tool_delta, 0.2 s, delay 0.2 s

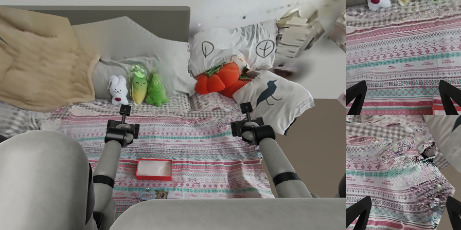R 335 621 528, 13 66 74, 98 -22 2, 89. L -229 626 519, -14 67 73, 98 22 -2, 89. Base. Camera 901, 0 72 69, 100 0 0

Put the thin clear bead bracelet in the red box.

B518494500
